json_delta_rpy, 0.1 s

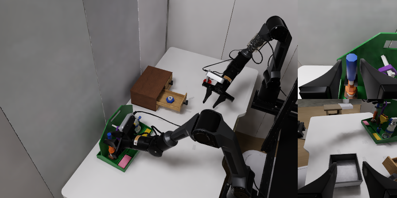R 228 -52 146, 23 87 -43, 97 -24 5, 46. L 534 332 159, 96 5 -29, 5 -100 0, 32. Camera 95 842 1046, 32 -63 -71, -89 -45 0

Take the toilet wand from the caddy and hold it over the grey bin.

{"left": {"rotation": {"roll": 0.1, "pitch": 0.0, "yaw": 0.2}, "grip": 0.31}}
